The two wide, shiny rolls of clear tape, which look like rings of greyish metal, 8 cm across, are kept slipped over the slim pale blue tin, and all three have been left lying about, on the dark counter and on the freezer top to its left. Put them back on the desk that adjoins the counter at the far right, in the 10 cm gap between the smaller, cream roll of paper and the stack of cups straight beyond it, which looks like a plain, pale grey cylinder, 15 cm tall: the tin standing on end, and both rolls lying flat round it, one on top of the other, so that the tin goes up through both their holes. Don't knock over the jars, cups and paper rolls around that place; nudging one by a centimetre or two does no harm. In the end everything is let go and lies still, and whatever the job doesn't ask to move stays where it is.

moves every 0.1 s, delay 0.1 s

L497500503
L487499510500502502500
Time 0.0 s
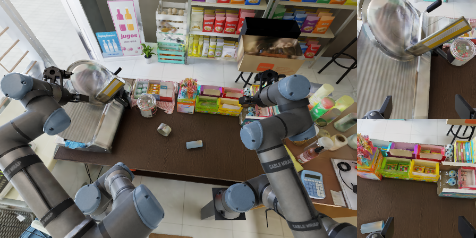C558 R588667376500588547600500500088 L391663374499587550600501499088

L471498521500504504500
L451498536500507508500
L428499550499509511500
L407504563499512514500
L386512574498514516500
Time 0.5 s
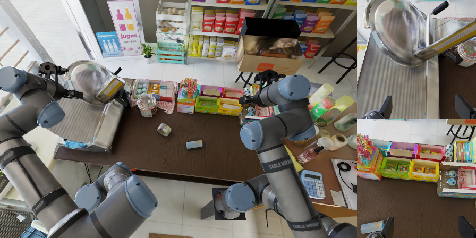C558 R588667376500588547600500500088 L378663383496587549599508493088

L406512560499512513500
L393522565498513515500
L378534569497515516500
L400530555498512514500
L383545561497514516500
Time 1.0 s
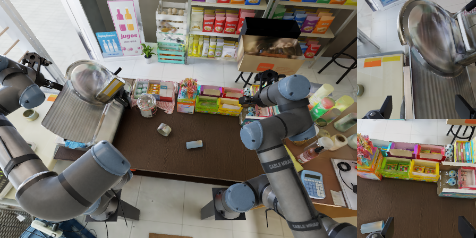C558 R588667376500588547600500500088 L345670402490587548595523479088

L412536544497510512500
L393552550496513514500
L375571554495515516500
L396561543496513513500
L381580544495515515500
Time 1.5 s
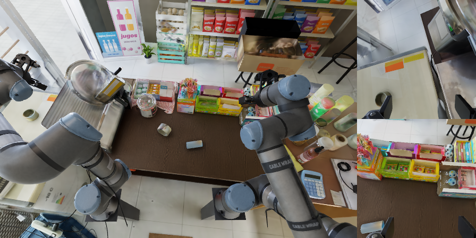C558 R588667376500588547600500500088 L312685416484587546587535465088

L413561531496511511500
L399580531495513514500
L424562522496509510500
L410583523495511513500
L401600521494513514500
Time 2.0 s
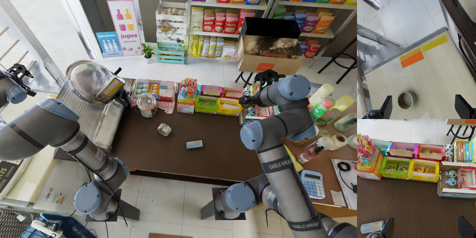C558 R588667376500588547600500500088 L284706424478587544577543453088

L419584516495511511500
L415597512494512512500
L418602507494512512500
L437582504495509510500
L439585501495509510500
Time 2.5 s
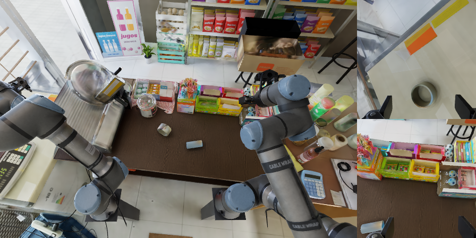C558 R588667376500588547600500500088 L258735428473587541565548441088

L446581499495509509500
L453575497495508508500
L463561497496507506500
L475541497497504504500
L485525498498503502500
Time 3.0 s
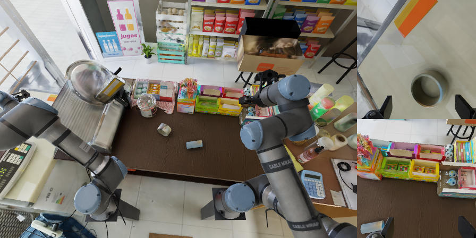C558 R588667376500588547600500500088 L244756427469587539556549433088

L492513499
L495506499
L497503499
L498501500
hold
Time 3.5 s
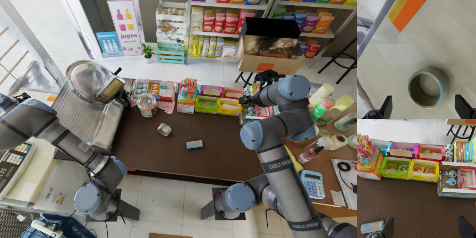C558 R588667376500588547600500500088 L242759426469587538554549432088

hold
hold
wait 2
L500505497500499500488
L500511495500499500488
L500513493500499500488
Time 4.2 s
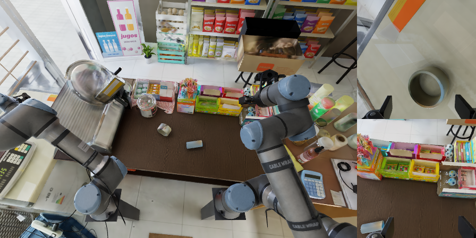C558 R588667376500588547600500500088 L242760426469587538554549432088

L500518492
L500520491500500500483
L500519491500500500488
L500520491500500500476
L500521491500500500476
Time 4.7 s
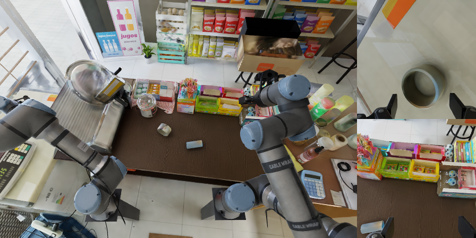C558 R588667376500588547600500500088 L242765424469587538555549432069

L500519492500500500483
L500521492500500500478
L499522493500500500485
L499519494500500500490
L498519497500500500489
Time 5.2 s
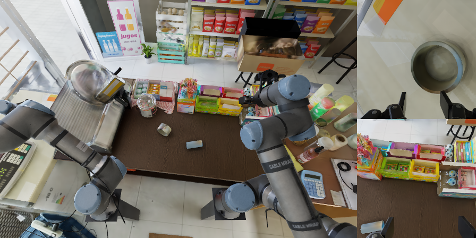C558 R588667376500588547600500500088 L241770421468587538554550433046

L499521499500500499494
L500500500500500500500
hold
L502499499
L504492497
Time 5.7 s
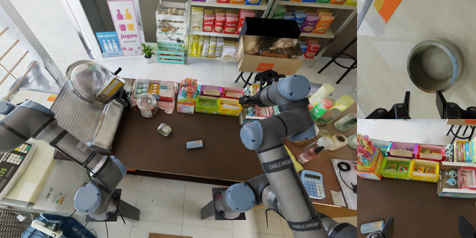C558 R588667376500588547600500500088 L241770422468586539554551433040

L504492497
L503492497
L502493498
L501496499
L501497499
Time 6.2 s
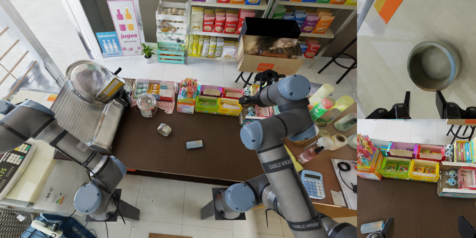C558 R588667376500588547600500500088 L242768421468587539554550433040

hold
hold
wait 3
L502496500
L505491500499500499500
L506487499
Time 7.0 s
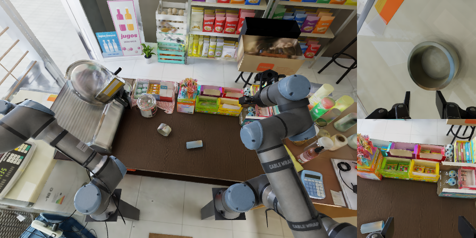C558 R588667376500588547600500500088 L242767421468587538554550433040

L512488498
L517491498
L521494497
L521496497
L522497497
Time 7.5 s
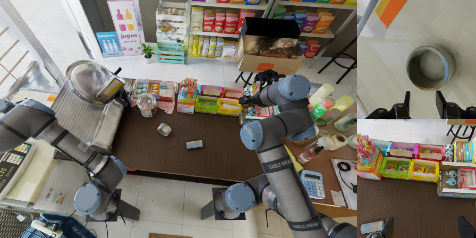C558 R588667376500588547600500500088 L246765420469587538555549432040

L522498496
L523498496
L522499496
L521502497
L521506497
